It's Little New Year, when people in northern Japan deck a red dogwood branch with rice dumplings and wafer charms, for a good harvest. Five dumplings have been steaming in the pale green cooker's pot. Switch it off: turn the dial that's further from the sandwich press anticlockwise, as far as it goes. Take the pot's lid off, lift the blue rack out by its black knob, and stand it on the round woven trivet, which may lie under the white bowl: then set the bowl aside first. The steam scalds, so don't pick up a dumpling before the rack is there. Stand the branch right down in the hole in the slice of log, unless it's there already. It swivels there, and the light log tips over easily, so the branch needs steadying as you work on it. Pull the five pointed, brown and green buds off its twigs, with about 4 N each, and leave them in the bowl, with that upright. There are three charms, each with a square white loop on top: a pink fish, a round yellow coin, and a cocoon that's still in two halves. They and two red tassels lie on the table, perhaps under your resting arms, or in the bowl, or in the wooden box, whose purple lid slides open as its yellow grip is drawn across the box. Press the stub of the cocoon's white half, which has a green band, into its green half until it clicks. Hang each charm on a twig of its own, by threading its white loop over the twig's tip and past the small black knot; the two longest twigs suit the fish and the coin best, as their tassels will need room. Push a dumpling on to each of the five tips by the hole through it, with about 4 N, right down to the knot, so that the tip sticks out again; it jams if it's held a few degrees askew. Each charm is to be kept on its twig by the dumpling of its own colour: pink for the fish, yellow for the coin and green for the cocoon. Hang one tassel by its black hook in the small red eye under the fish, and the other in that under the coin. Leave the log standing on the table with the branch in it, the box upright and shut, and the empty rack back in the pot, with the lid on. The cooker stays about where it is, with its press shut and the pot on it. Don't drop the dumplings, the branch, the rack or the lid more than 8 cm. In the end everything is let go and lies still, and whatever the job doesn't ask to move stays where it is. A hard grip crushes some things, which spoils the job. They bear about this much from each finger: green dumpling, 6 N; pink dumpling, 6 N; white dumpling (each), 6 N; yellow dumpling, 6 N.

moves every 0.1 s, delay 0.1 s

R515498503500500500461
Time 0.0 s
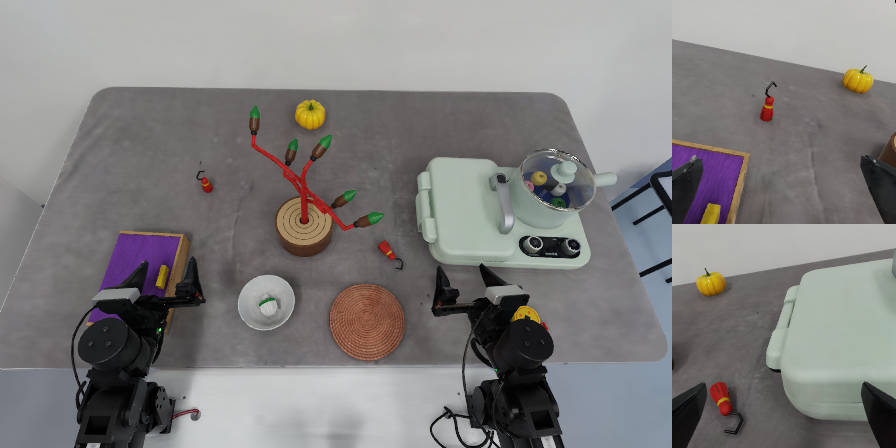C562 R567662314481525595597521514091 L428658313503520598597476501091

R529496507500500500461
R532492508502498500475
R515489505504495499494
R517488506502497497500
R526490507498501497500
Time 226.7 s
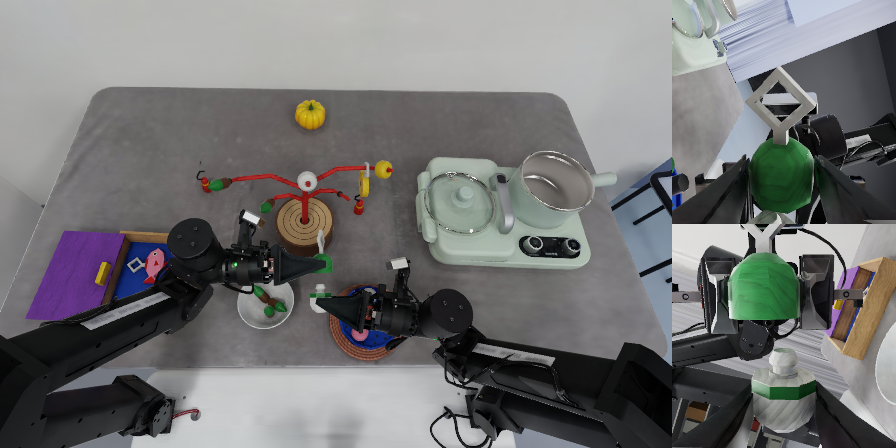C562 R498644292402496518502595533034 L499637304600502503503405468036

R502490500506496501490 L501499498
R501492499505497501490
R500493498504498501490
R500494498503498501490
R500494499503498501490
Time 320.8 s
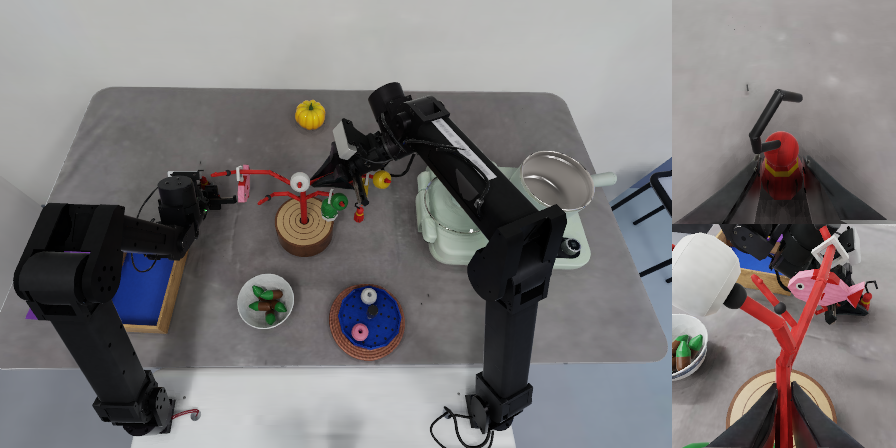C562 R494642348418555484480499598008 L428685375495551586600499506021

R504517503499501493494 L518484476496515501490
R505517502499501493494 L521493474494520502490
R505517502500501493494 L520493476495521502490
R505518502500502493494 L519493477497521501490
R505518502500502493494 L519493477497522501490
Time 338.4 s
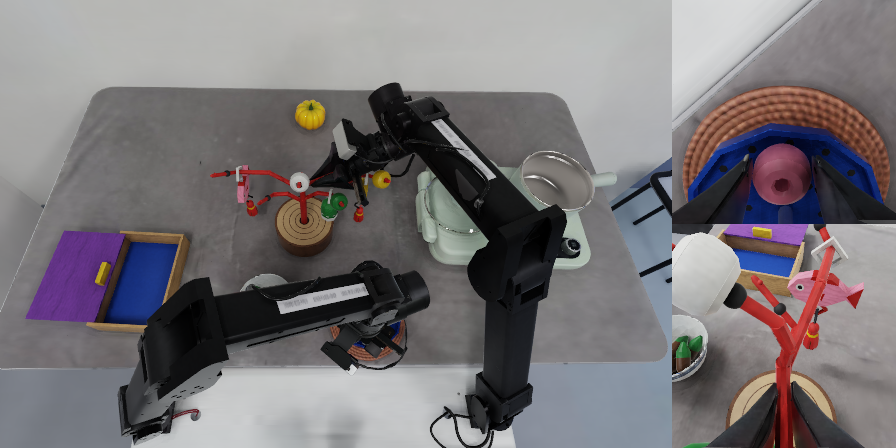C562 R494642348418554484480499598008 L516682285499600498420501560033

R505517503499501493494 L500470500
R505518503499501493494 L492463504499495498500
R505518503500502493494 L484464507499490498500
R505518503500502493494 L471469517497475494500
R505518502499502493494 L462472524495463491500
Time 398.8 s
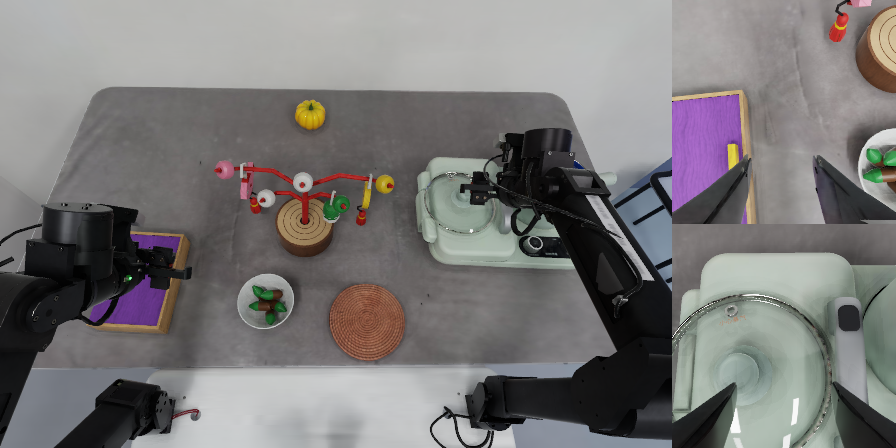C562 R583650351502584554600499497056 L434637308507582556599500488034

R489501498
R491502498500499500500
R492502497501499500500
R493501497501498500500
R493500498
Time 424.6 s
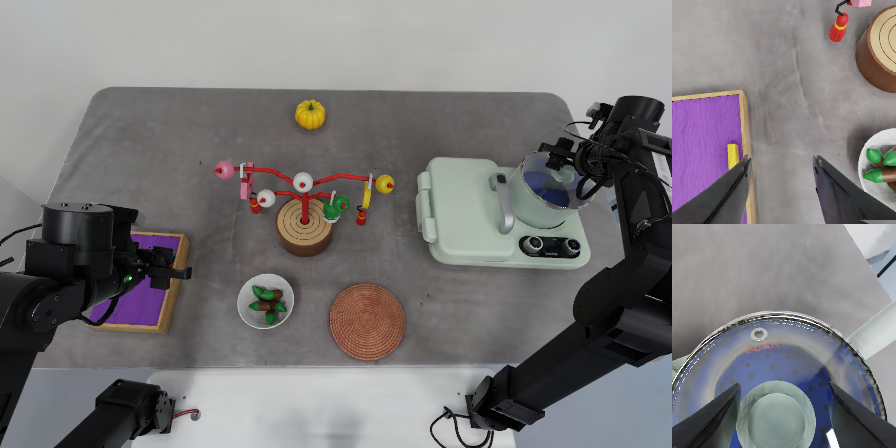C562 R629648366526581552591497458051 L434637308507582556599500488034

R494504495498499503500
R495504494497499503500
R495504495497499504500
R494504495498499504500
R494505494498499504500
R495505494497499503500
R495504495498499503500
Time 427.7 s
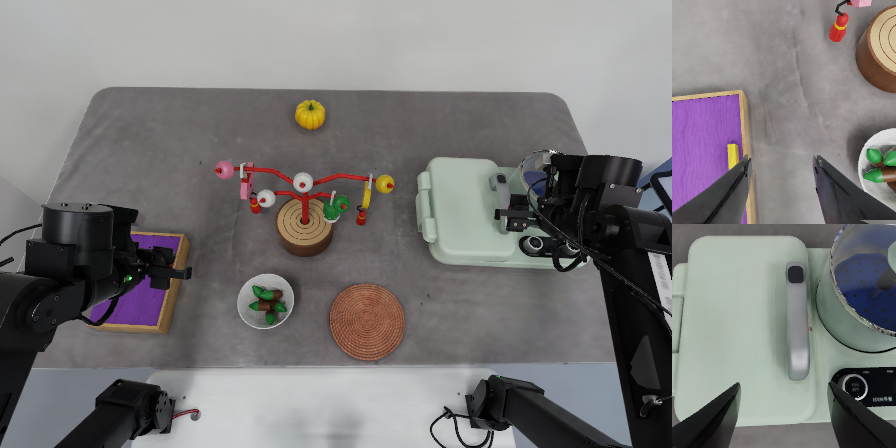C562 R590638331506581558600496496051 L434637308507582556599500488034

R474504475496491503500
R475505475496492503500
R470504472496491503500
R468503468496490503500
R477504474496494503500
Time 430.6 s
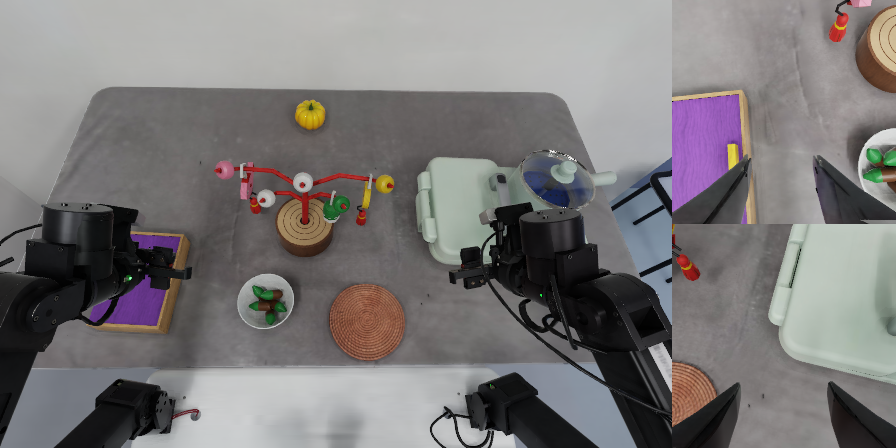C562 R565637311490581558598497520051 L434637308507582556599500488034

R499504491497499501500
R499504491497499501500
R499505492496499502500
R499504492496499501500
R499504491496499501500
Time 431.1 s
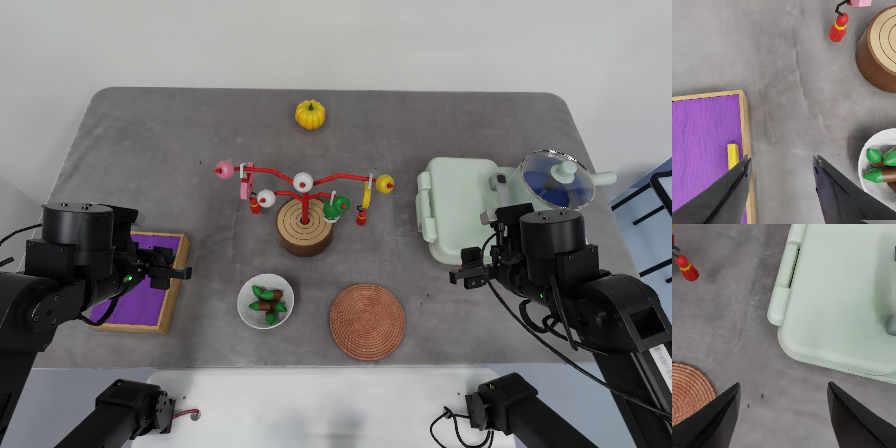C562 R565637311491581558598497520051 L434637308507582556599500488034

R498504491497499501500
R498504491497499502500
R499504491497499502500
R499504492497499502500
R499504492497499501500
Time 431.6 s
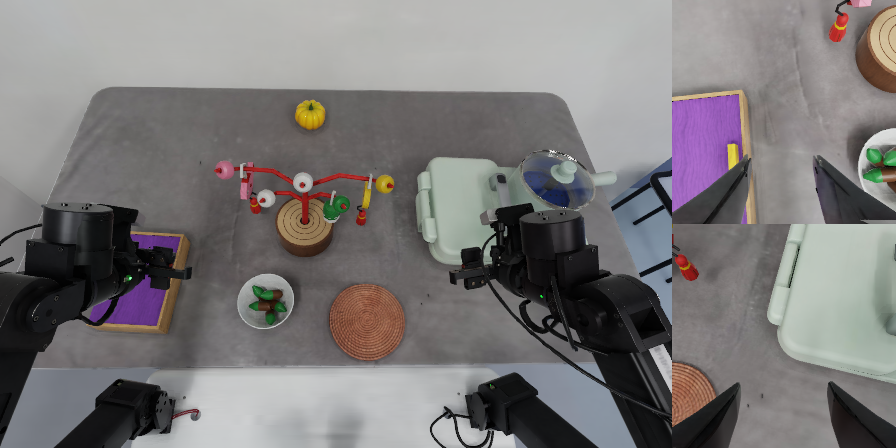C562 R565637311491581558598497520051 L434637308507582556599500488034

R498504492496499501500
R498504492496499501500
R498504491497499502500
R499503491497499502500
R499504491497499502500
R499504492496499501500
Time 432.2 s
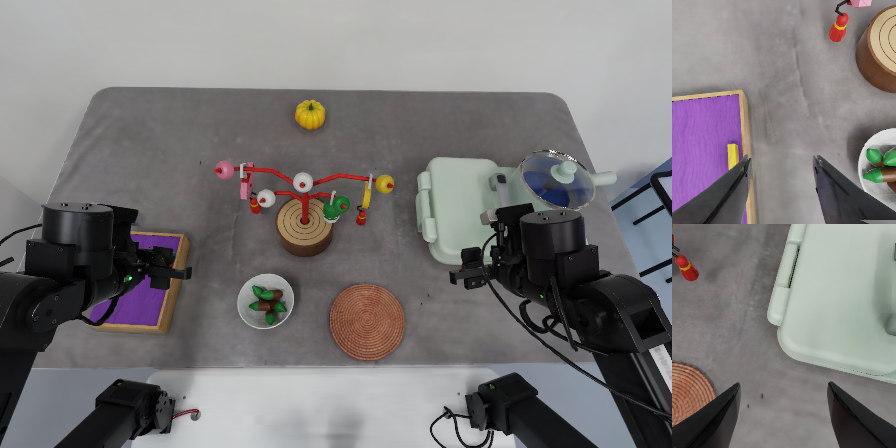C562 R565637311491581558598497520051 L434637308507582556599500488034

R498504492496499501500
R498504491497499501500
R498504491497499502500
R499504491497499502500
R499504492496499502500
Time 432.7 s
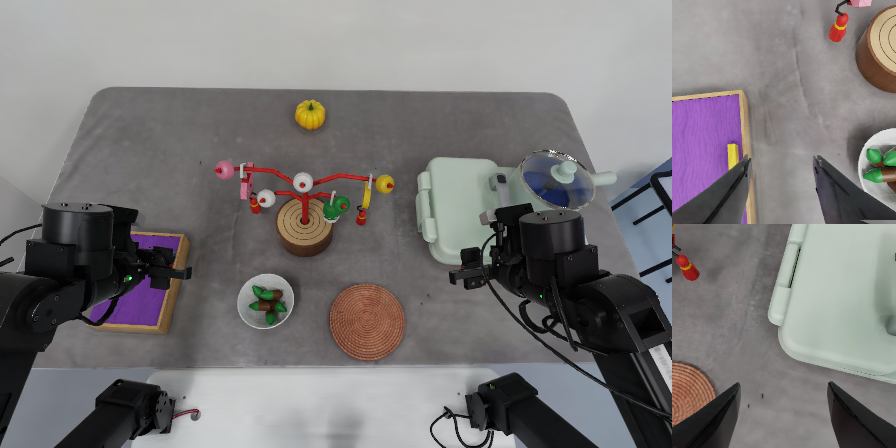C562 R565637311491581558598497520051 L434637308507582556599500488034

R499504492496499501500
R498504492497499501500
R498503491497499501500
R498503491497499502500
R499504491497499502500
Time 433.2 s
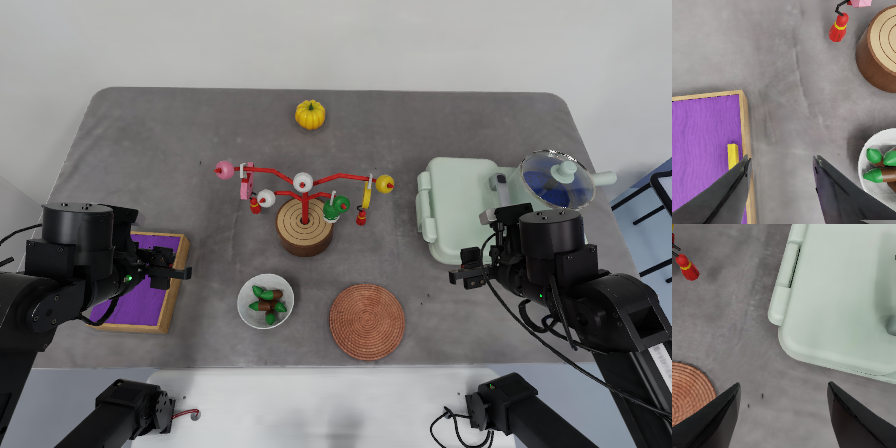C562 R565637311491581558598497520051 L434637308507582556599500488034

R499504491497499502500
R499504492496499501500
R498504492496499501500
R498504492497499501500
R498504491497499502500
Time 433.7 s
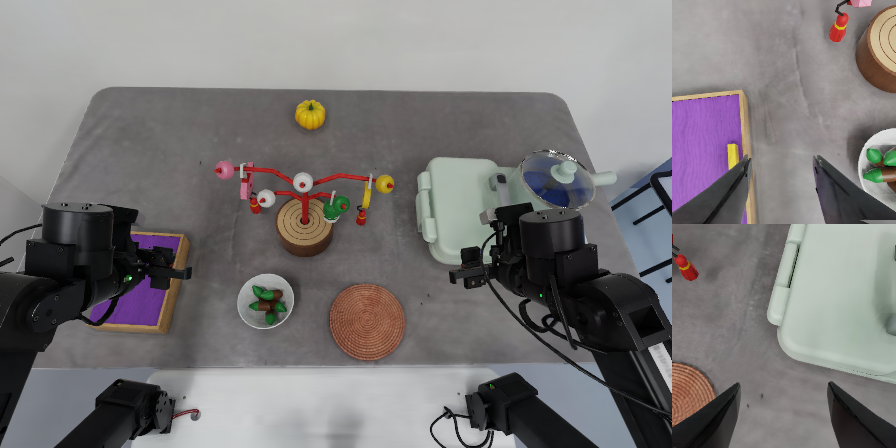C562 R565637311491581558598497520051 L434637308507582556599500488034

R499504491497499502500
R499504492496499502500
R499504492496499501500
R498503491497499501500
R498503491497499501500
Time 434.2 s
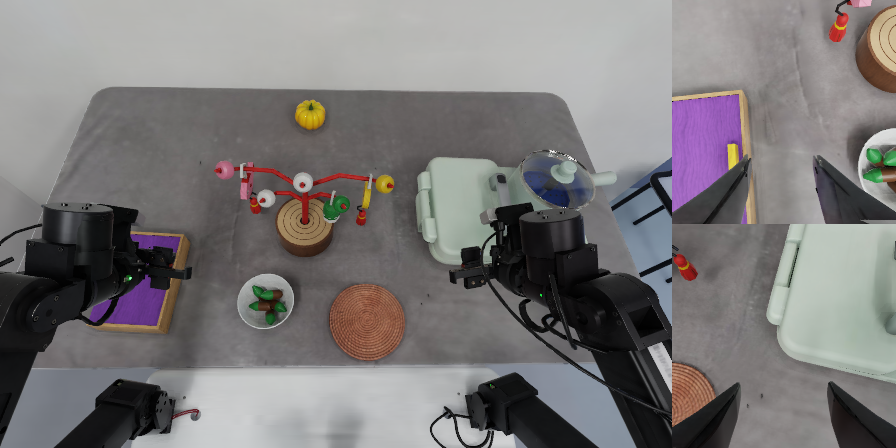C562 R565637311491581558598497520051 L434637308507582556599500488034

R499504491497499501500
R499504491496499502500
R499504492496499502500
R499504491496499501500
R498503491497499501500
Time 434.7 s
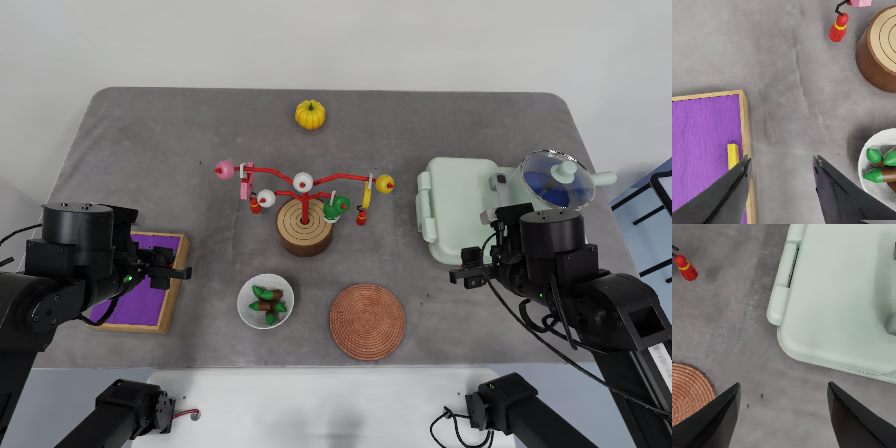C562 R565637311491581558598497519051 L434637308507582556599500488034

R498503491497499501500
R499504491497499501500
R499504492497499502500
R499504492497499502500
R499504492496499502500
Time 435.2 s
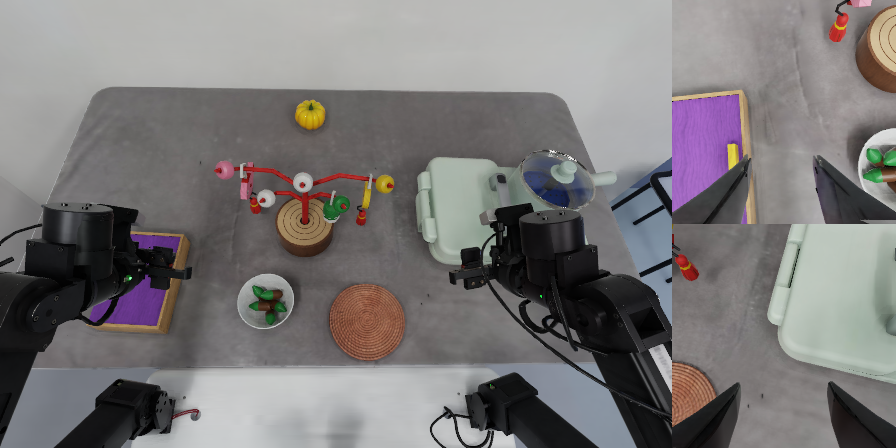C562 R565637311491581558598497520051 L434637308507582556599500488034

R498504491496499501500
R498504491497499501500
R498504491497499501500
R499504491497499501500
R499504492496499502500
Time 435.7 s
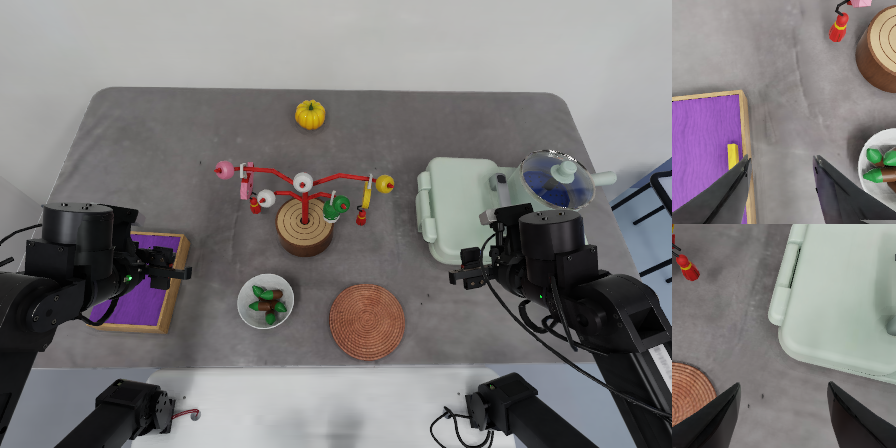C562 R565637311491581558598497520051 L434637308507582556599500488034

R499504492496499502500
R499504491497499501500
R498503491497499501500
R498504491497499502500
R499504492496499501500
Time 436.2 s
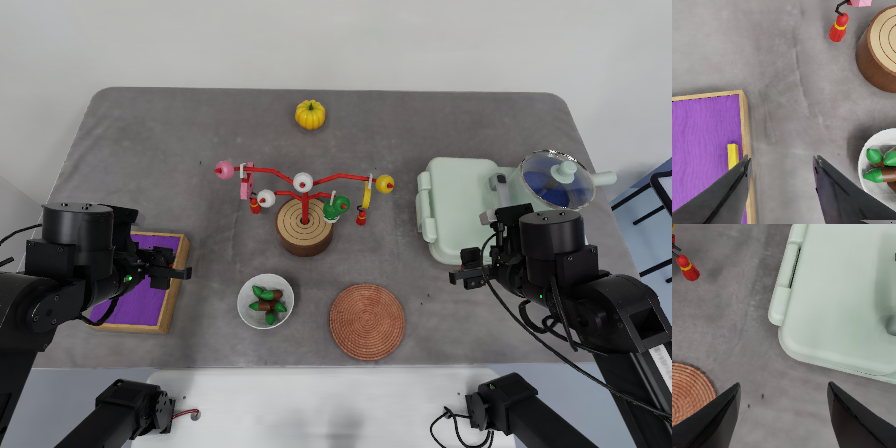C562 R565637311491581558598497520051 L434637308507582556599500488034

R499504492496499501500
R511504501496501501505
R522504510495504501505
R526503516496504501500
R513503508497500502500
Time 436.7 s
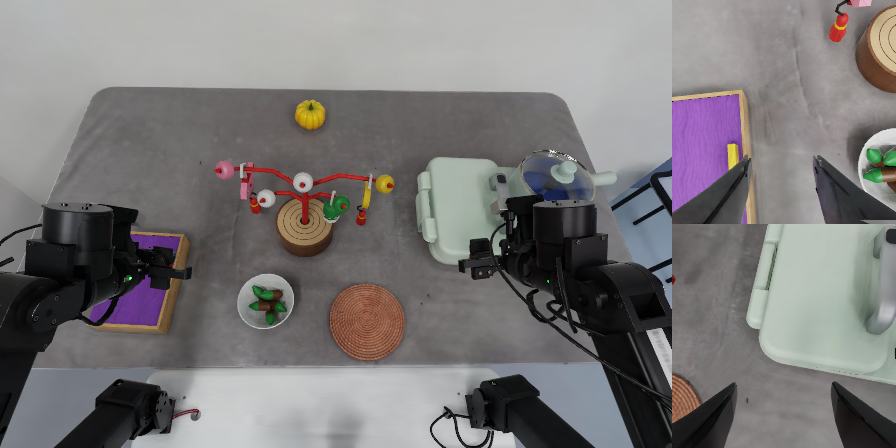C562 R572638315495582557599497514056 L434637308507582556599500488034

R513502508497501502500
R518502512496504503500
R525503517495507502500
R513502508496503503500
R513502508497503503500
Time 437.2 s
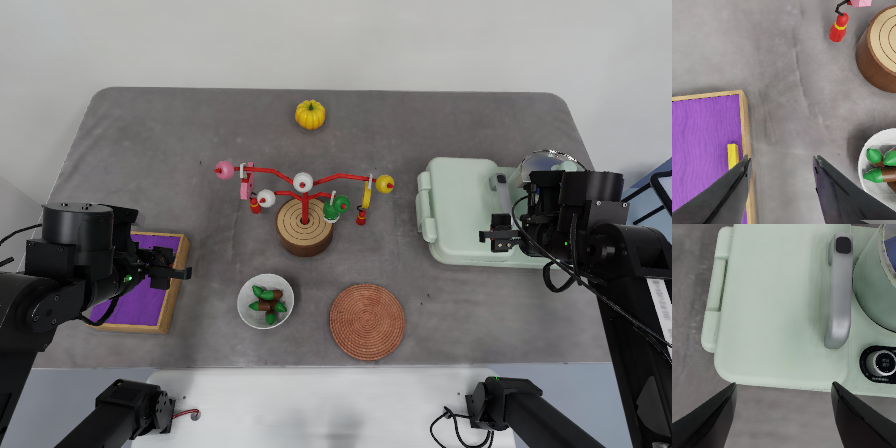C562 R582638324500584554600496505056 L434637308507582556599500488034

R518501512496506503500
R524503517495508503500
R513502508496505503500
R513502508496506503500
R519502512496508503500
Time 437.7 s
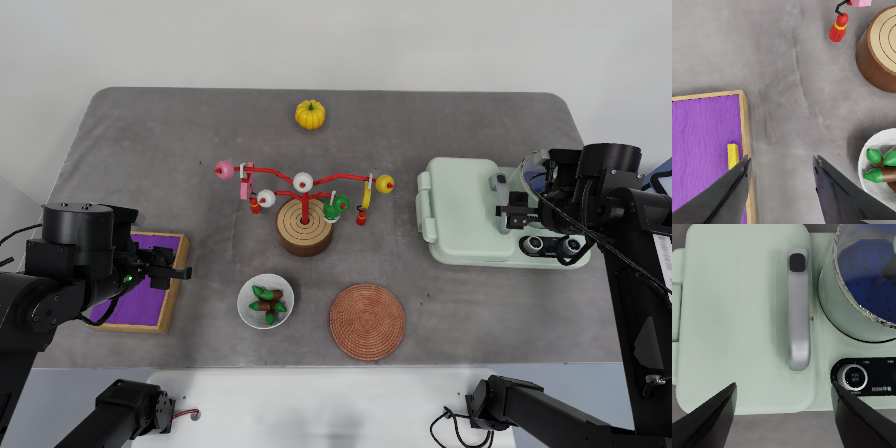C562 R592638332506586551600497495056 L434637308507582556599500488034

R525504516495511503500
R514503507496507503500
R514503508496507504500
R519503512495508505500
R524504516494510505500
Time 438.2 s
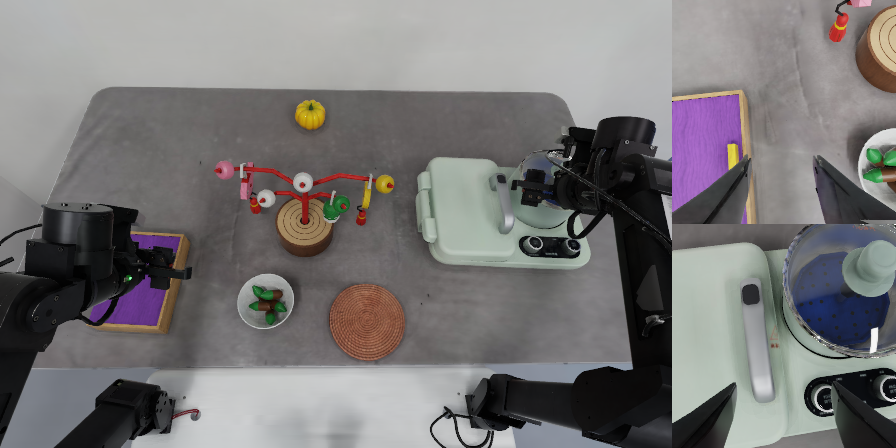C562 R603638342512587548598497481056 L434637308507582556599500488034

R512504506495506504500
R513504506496506504500
R518504511495508504500
R522505514495509505500
R513506505495506505500
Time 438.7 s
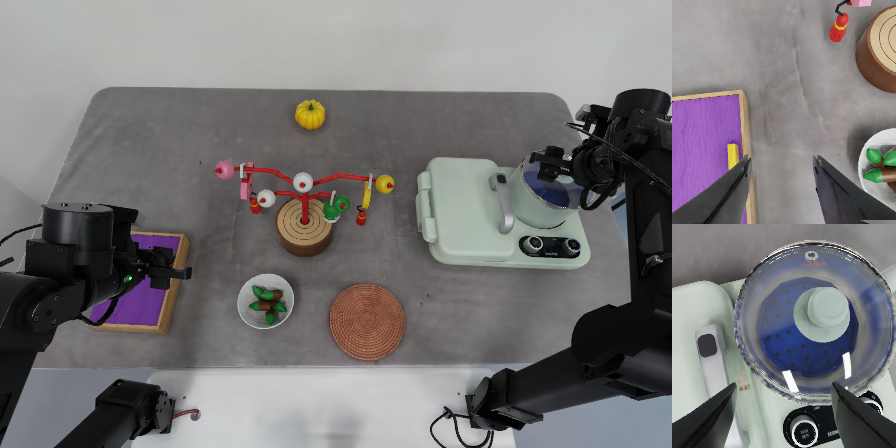C562 R615638352517588543595497469056 L434637308507582556599500488034

R509504502496504504500
R508503503496503504500
R509505503496503504500
R507506500496503504500
R504505498496502504500
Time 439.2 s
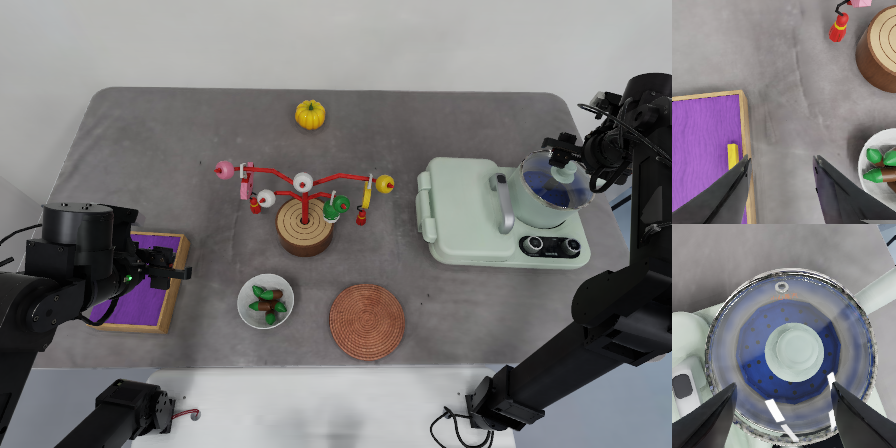C562 R622639358519589541593497463056 L434637308507582556599500488034

R502504498497502504500
R501505497497502504500
R501505497496501504500
R501504497496501504500
R501505496496501504500
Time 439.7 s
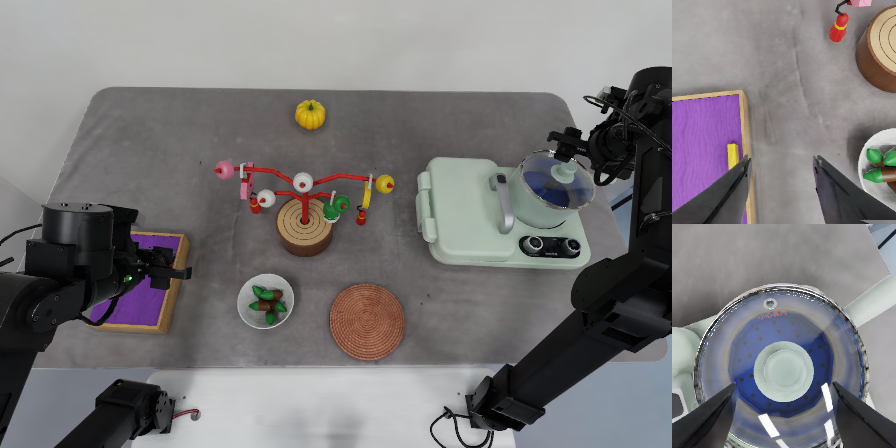C562 R625639360520589540592497460056 L434637308507582556599500488034

R498505494497501504500
R496505493497501504500
R495505493497500504500
R495504493497500504500
R495504493497500504500
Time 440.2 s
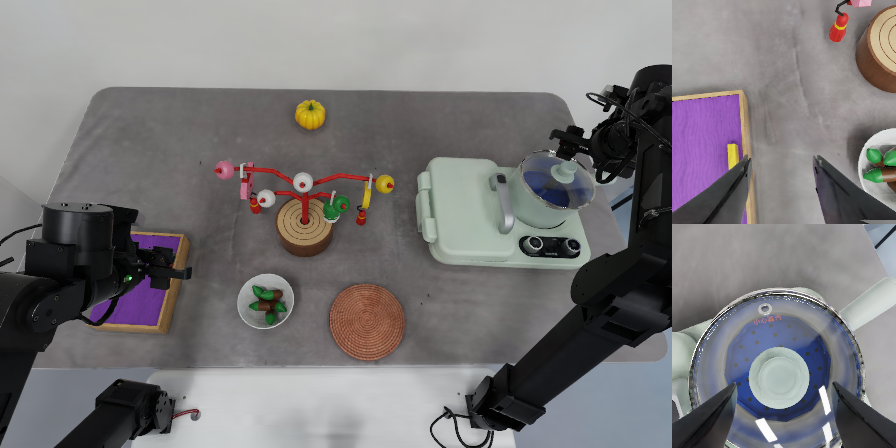C562 R626639361520590539591497459056 L434637308507582556599500488034

R495505493497500504500
R495505493497500504500
R495505493497500504500
R495505493497500504500
R495505493497500504500
R495505493497500504500
R496504494498500503500
R497502497
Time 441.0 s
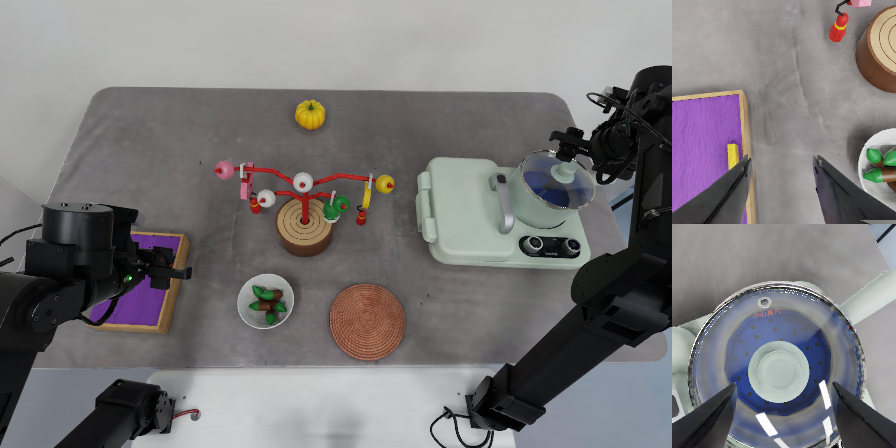C562 R626639360519591538591498459056 L434637308507582556599500488034

R498501498
R498499499
R498500499
R498500499
R498500499
R498499499
R498499499
R498500499
R498500499
R498499499
R498499499
R498500499
R499507502498500502500
R499514504497500503500
R498514503497500503500
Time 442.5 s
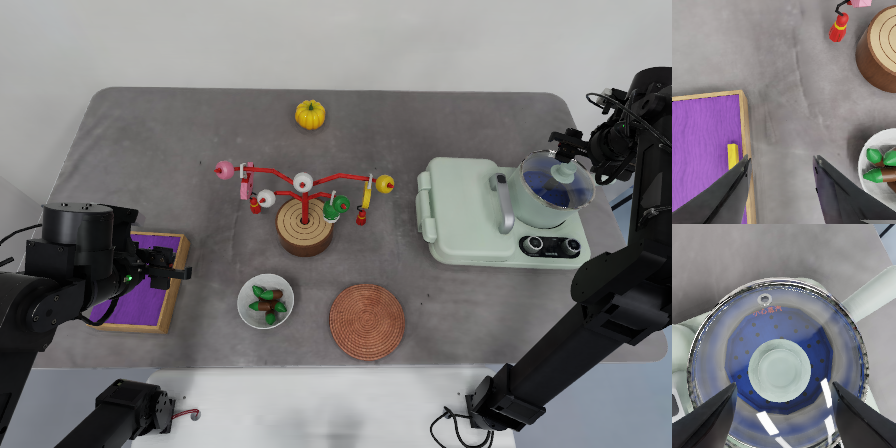C562 R626641360518591536591498459056 L434637308507582556599500488034

R498511503498499502500
R498509503
R499510503
R499507503
R499506503
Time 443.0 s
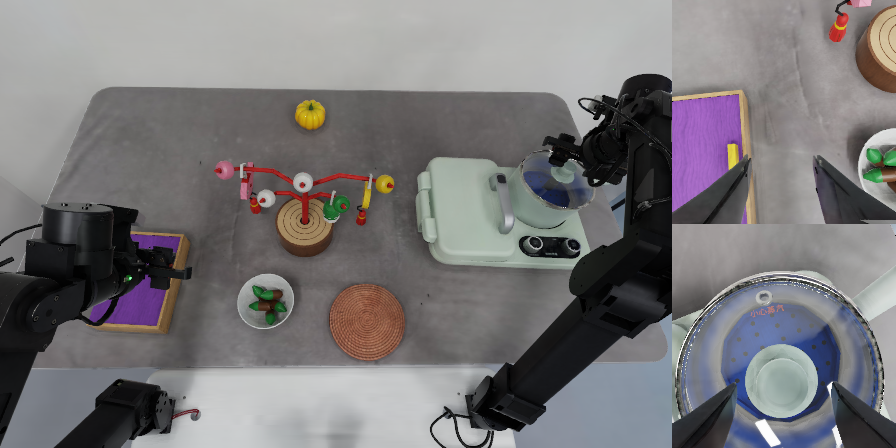C562 R626646361516593534591499459056 L434637308507582556599500488034

R499507503
R499508503
R499508503
R498505502
R498502502
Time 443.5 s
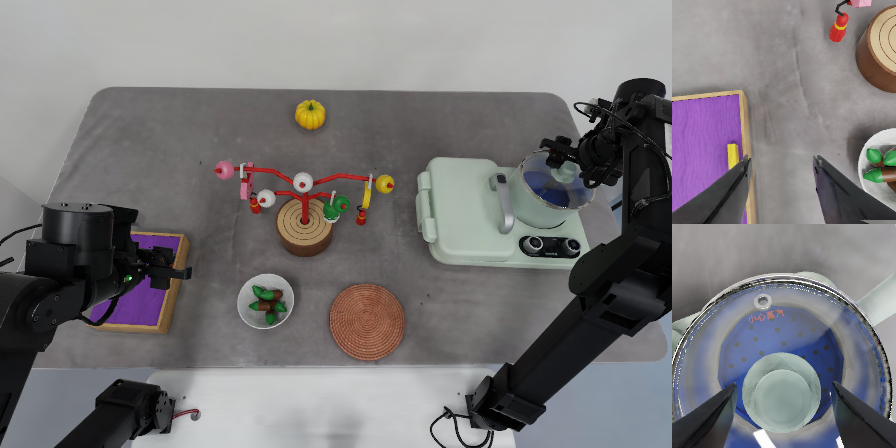C562 R627649362516593534591499459056 L434637308507582556599500488034

R498501501
R498501501
R497501501
R497501500
R497500500
R497500500
R498499501
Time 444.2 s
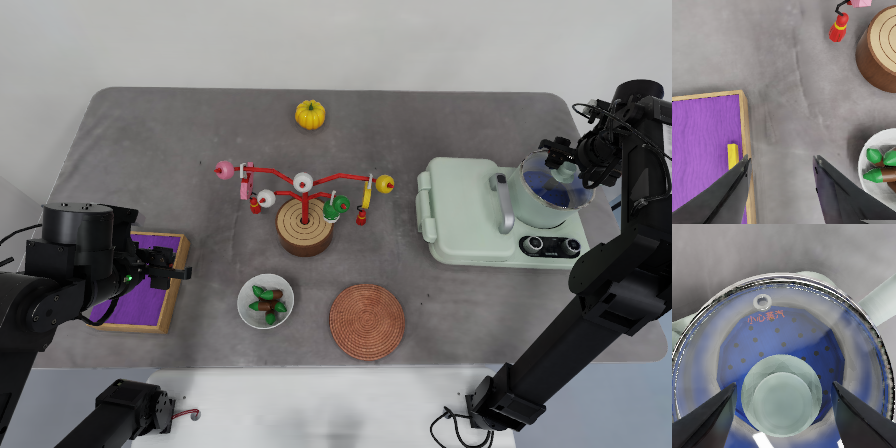C562 R627650363516593534591499459056 L434637308507582556599500488034

R498499500
R497500500
R497501500
R497501500
R497500500
R497500500
R497500500
R497500500
R497500500
R498500500
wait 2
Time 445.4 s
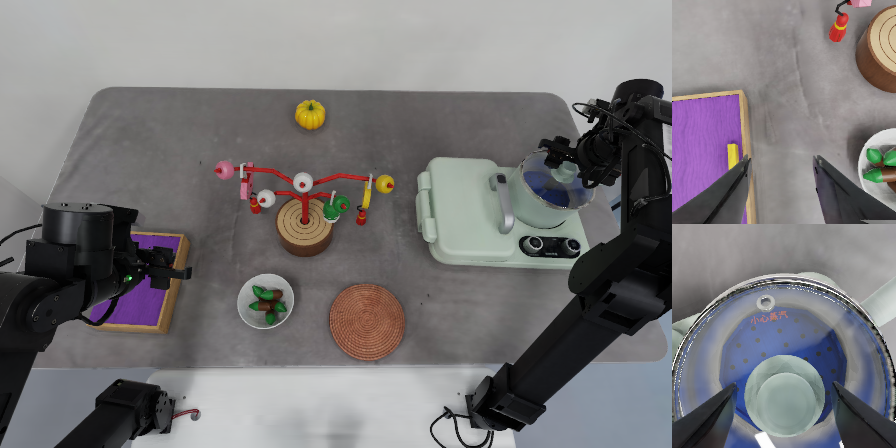C562 R626650363516593534591499459056 L434637308507582556599500488034

R499500500499500501460
R499500500500500500460
R500501499500500500460
R498501500500500501471
R498501500500500501471
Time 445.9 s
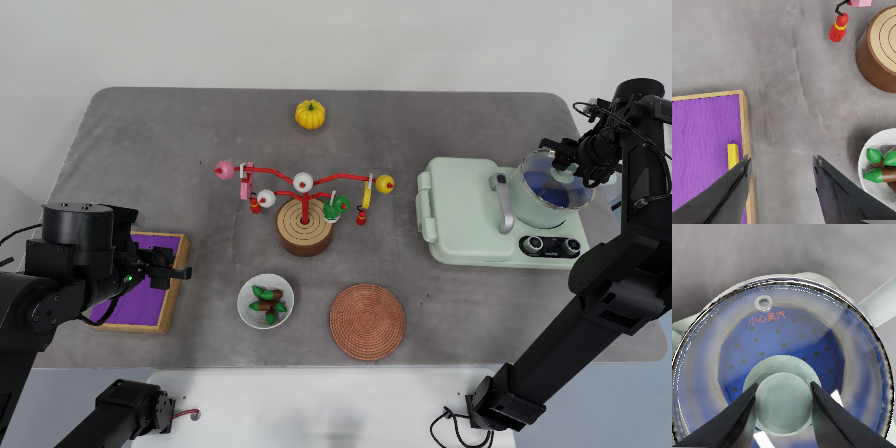C562 R627649363516593534591499459030 L434637308507582556599500488034

R498501500500500501471
R498501500
R498501500
R498501500
R498502500
R498501500
hold
R498501500
R498501500
R498501500
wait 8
R499497500
R499492500
R500491501502500500490
R502489503505499498490
R504491505506499496490
R505493505506499496490
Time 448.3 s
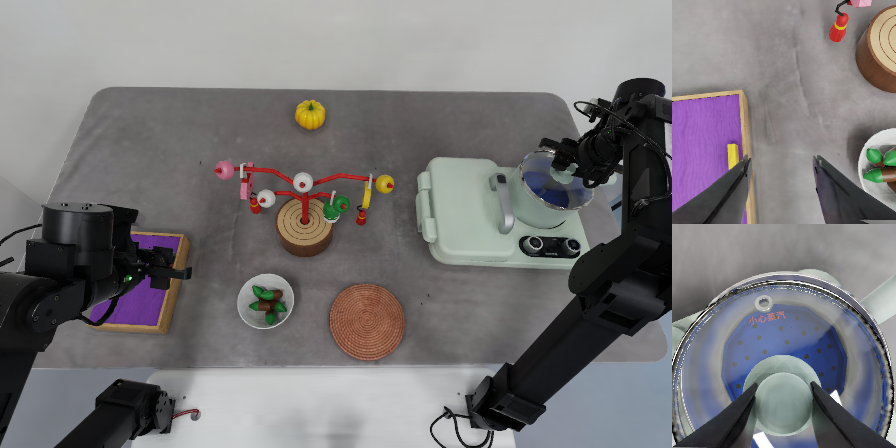C562 R626649362515593534591500458030 L434637308507582556599500488034

R506493505505500496490
R507493505503500496490
R507493504502500496490
R507493503502500496490
R507493503502500496490
R507493503502500496490
R507493503502500496490
R507493503502500496490
R507493503502500496490
R507493503502500496490
R507493503502500496490
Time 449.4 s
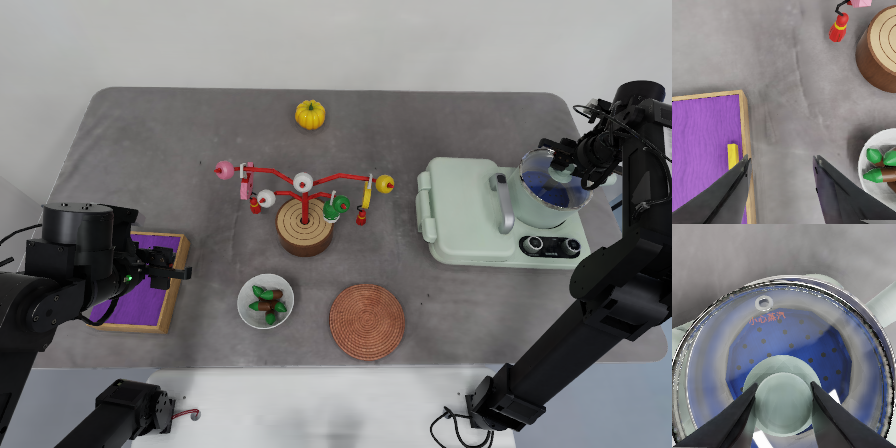C562 R625649363515592537591502459030 L434637308507582556599500488034

R505495502501500497490
R505496500
R504497500
R504498499
R504498499
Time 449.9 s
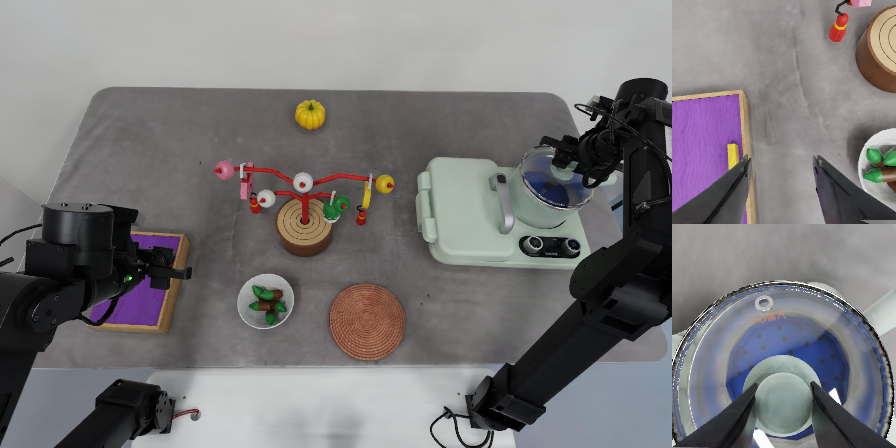C562 R626648364516591539591501460030 L434637308507582556599500488034

R504498499
R504498499
R504498499
R503498499
R502498500
R502498500
R501499500
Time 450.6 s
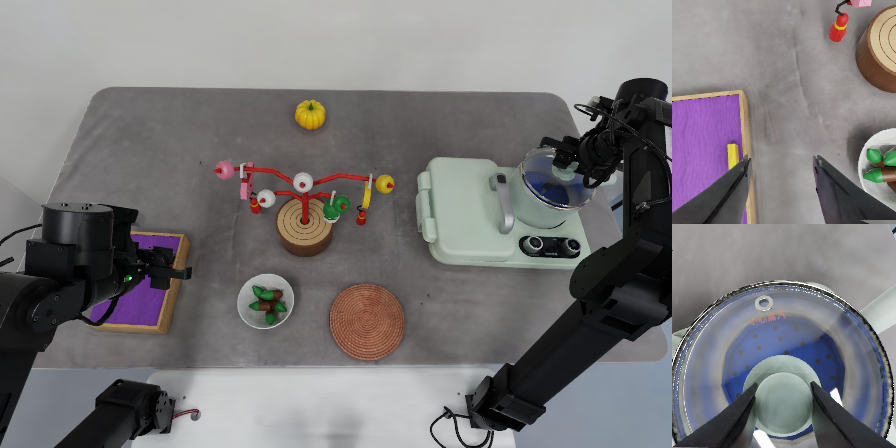C562 R627648364517591538591500459030 L434637308507582556599500488034

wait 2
R502499500
R504499500
R504501500
R503503500
R501503500
R500503500
hold
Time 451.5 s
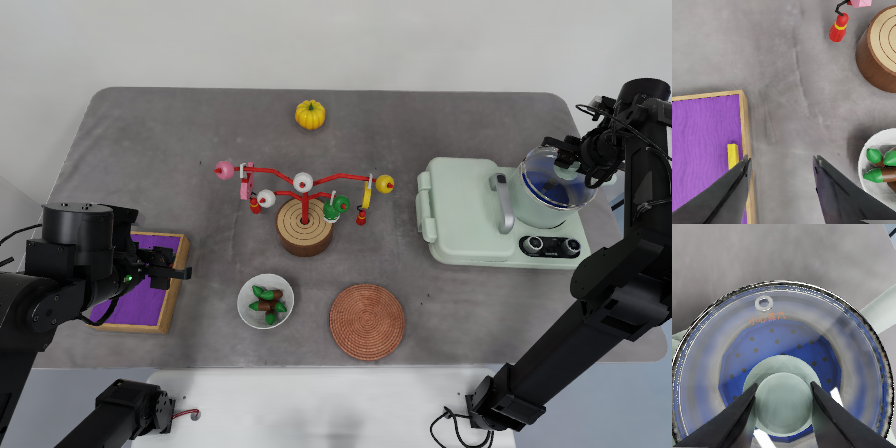C562 R627648364518591539591499459030 L434637308507582556599500488034

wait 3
R501502500
R501504500
R500505500
R500505500
R501503501
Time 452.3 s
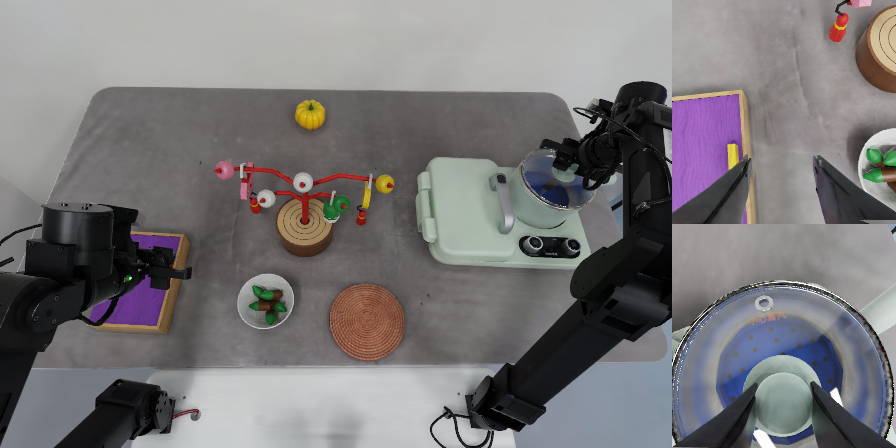C562 R628649364518591538591499459030 L434637308507582556599500488034

R500504500
R500504500
R500503500
R500503500
R500503500
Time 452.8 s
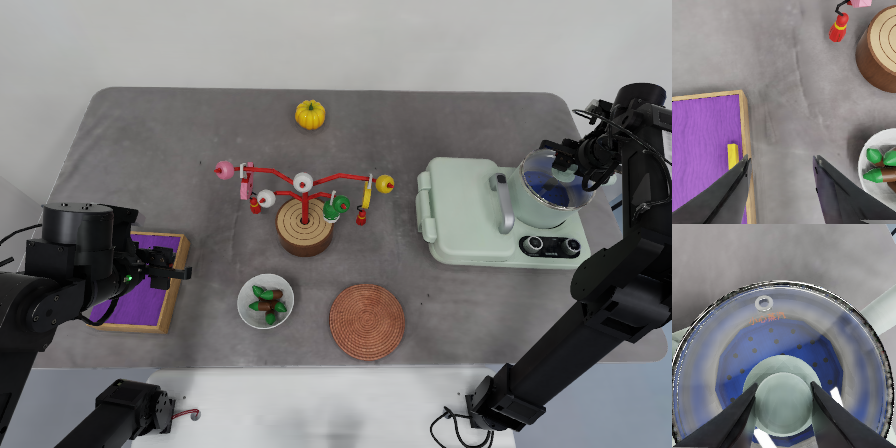C562 R628649364518590539591499459030 L434637308507582556599500488034

R500503501
R500503501
R500503500
R500503500
R500503501
R500503500
R500503500
R500503501
R500503500
R500503500
R500503500
R500503500
R500503501
R500503500
R500503500
R500503500
R500503500
R500503500
R500503500
R500502500
R500502500
R500502500
R500502500
R500502500500501501523
R500502500500500501523
R500502500500500501519
R499501498
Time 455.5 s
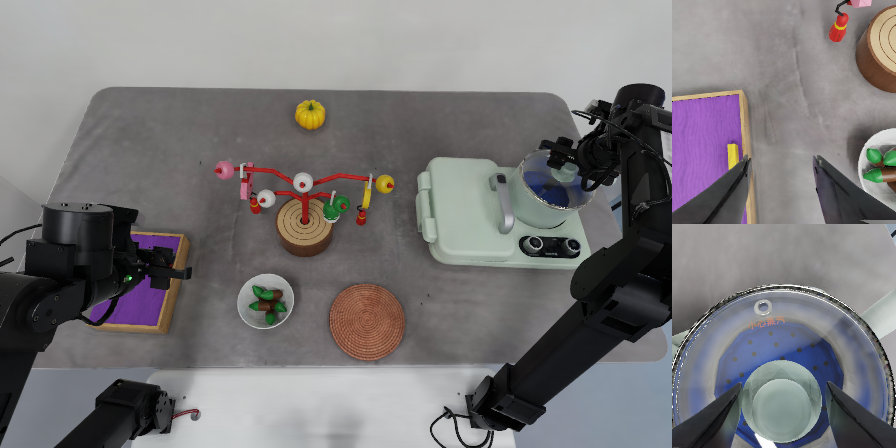C562 R628650364518590540591499459050 L434637308507582556599500488034

R499501498
R499500497
R499500497
R498500498
R498500498
R498500498
R498500498
R498500498
R498500498
R499500498
hold
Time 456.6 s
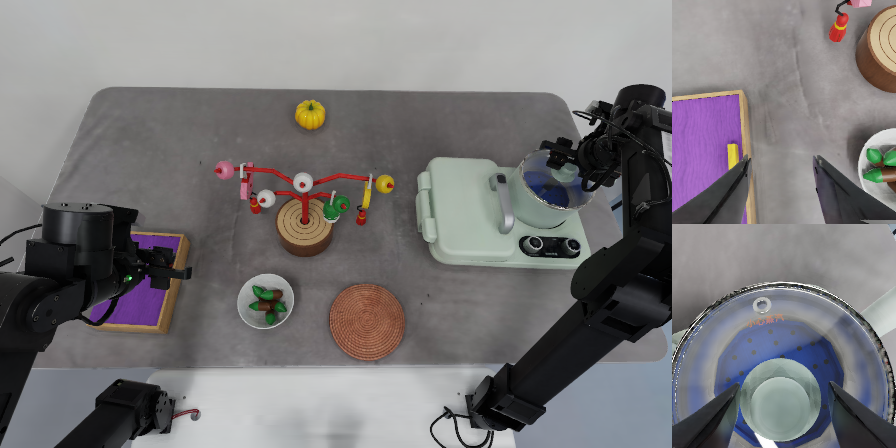C562 R628650364517590539591500459052 L434637308507582556599500488034

hold
R497486494
R494472488
R486472479500499499500
R479479473501497499500
R478489475500496499500
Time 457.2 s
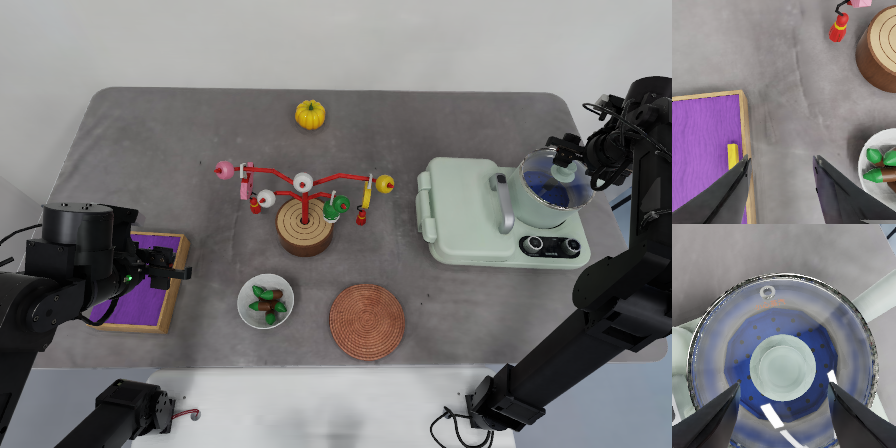C562 R625643359517590540592500460052 L434637308507582556599500488034

R478493476501495499500
R476494474502494498500
R474493473503493498500
R483493485503495499500
R483495484503494499500
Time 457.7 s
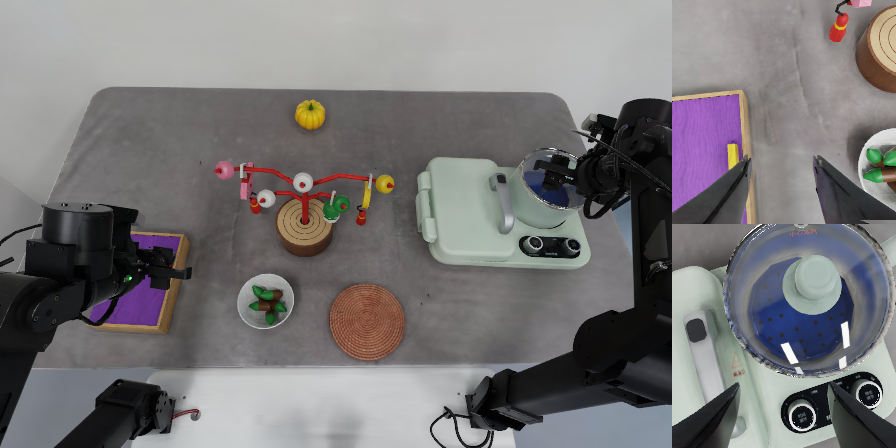C562 R614640346515590542594500467052 L434637308507582556599500488034

R479496478503493499500
R474492473503492498500
R483493484503494498500
R483496483503494499500
R478497477503492499500
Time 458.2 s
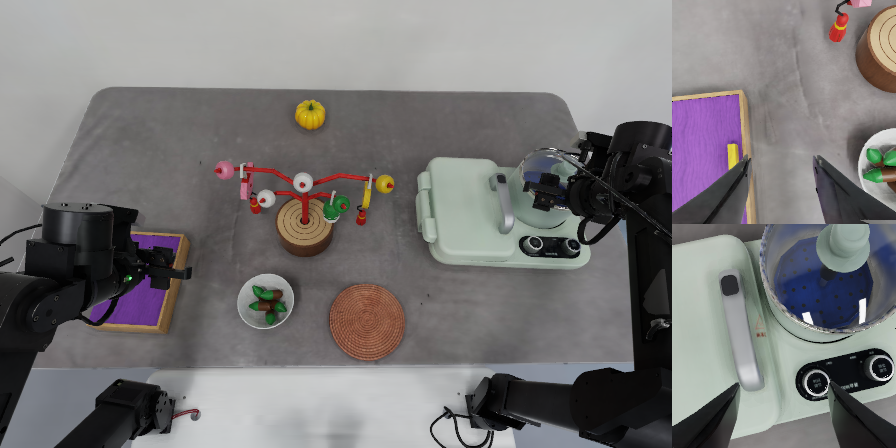C562 R606638337512588546597500475052 L434637308507582556599500488034

R473493473504491499500
R482494483502494499500
R482496481502494499500
R478497476502493499500
R474494470503491499500
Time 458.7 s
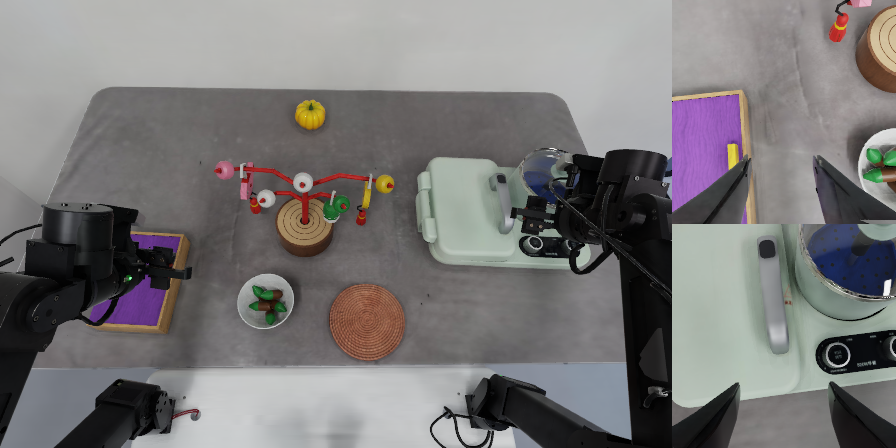C562 R595636326508586550599500485052 L434637308507582556599500488034

R483496481502494500500
R483497481501495500500
R478497477502494500500
R476495472502494499500
R484497479502496499500
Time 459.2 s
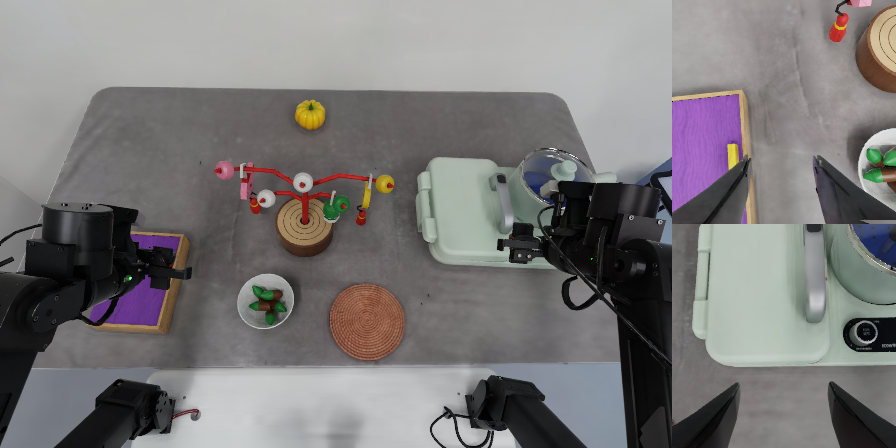C562 R586635316503584554600500495052 L434637308507582556599500488034

R488499483
R489498484501499500500
R489498485501499500500
R491498487
R494499489501499500500
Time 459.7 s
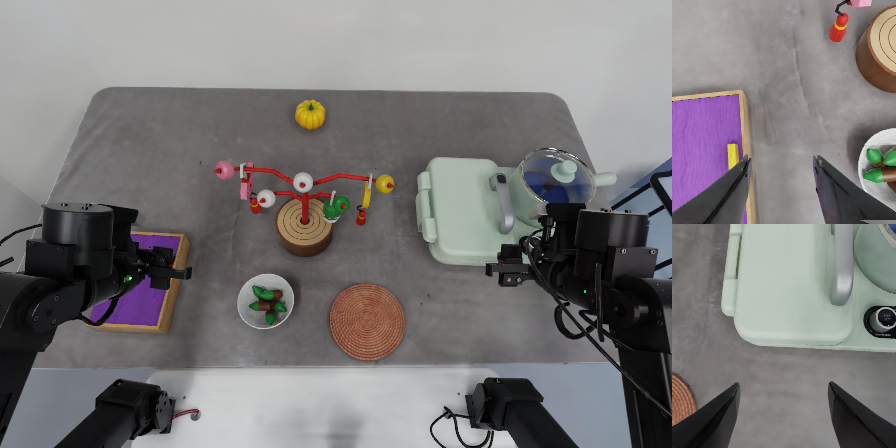C562 R578633307499583556600500502052 L434637308507582556599500488034

R496499491
R495499493
R496499493
R497499493
R497499492501500499500
